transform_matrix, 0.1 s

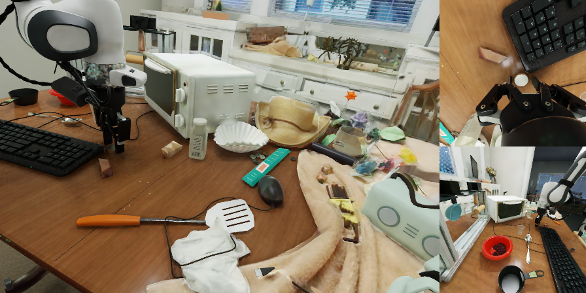R 446 -139 16, 0 -1 -100, 26 97 -1, 58. Camera 21 -638 352, 81 37 -45, 47 -88 11
matrix: -0.965 0.261 0.002 0.446 0.261 0.965 -0.006 -0.139 -0.004 -0.005 -1.000 0.016; gripper: 0.058

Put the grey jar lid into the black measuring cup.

matrix: -0.965 0.263 0.003 0.446 0.263 0.965 -0.004 -0.141 -0.004 -0.003 -1.000 0.015
